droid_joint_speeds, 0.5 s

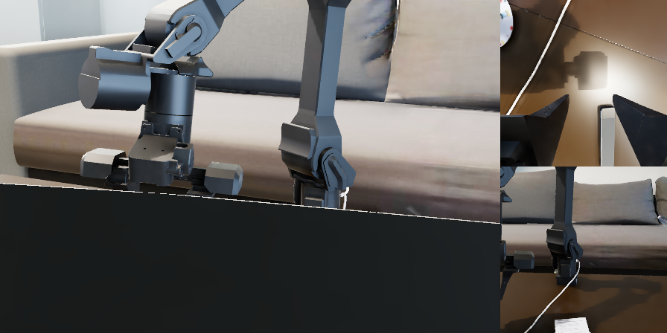R joints -33 84 51 -49 -1 -49, 225 -143 69, 14 -6 -99, 27 -96 10, 56. Camera 862 225 351, -90 -35 -27, -36 93 0

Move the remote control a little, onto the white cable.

[-0.74, 0.09, 0.11, -0.29, 0.02, -0.81, 0.35]
